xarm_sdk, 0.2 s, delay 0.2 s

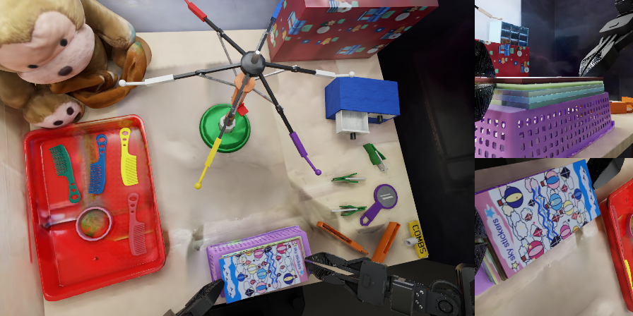R 155 -119 101, 29 67 -68, 92 -39 2, 3. L 146 102 95, 52 -85 -2, 1 3 -100, 5. Camera 325 142 731, 16 -19 -97, -15 -97 17
right.set_servo_cartesian([155.2, -118.8, 100.9, 178.7, -46.9, 68.0])
right.set_gripper_position(28)
left.set_servo_cartesian([145.8, 101.6, 94.9, -91.1, 1.1, -148.4])
left.set_gripper_position(48)

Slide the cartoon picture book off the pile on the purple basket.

right.set_servo_cartesian([146.6, -176.9, 103.1, 181.0, -44.5, 61.1])
right.set_gripper_position(258)
left.set_servo_cartesian([142.6, 121.8, 159.7, -90.3, 0.4, -137.6])
left.set_gripper_position(0)
